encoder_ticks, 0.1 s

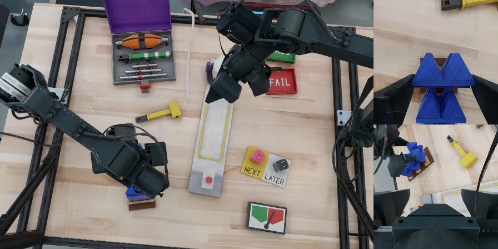R joints -15 103 100 -59 -29 -163, 31 -19 241, -36 53 -77, 79 -25 -55, 79. L joints -30 106 82 -76 -11 -132, -123 179 100, 25 5 -97, 20 -98 1, 64. Camera -258 27 964, 26 2 -97, 8 -100 0
1875,3218,3189,1379,1716,196,79,1711,3257,2982,1189,1924,541,64

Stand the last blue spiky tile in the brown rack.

1875,3218,3189,1379,1716,196,80,1711,3259,2974,1198,1924,540,52
